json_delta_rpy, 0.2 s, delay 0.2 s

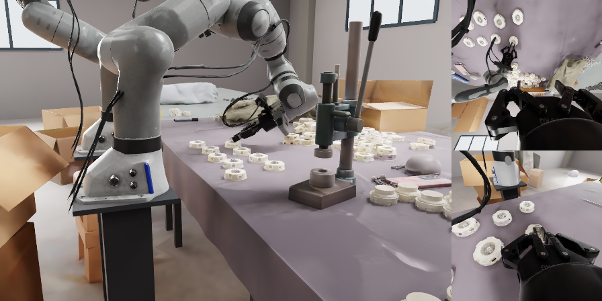R 431 182 34, -74 43 -51, 48 88 3, 16. L 352 307 417, 51 0 -86, 1 100 0, 88. Camera -124 -1201 335, 34 91 -23, 94 -35 0

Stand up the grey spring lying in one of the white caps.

{"right": {"position": {"x": -0.7, "y": 1.5, "z": 0.8}, "rotation": {"roll": -0.2, "pitch": -0.4, "yaw": 0.6}, "grip": 0.42}}
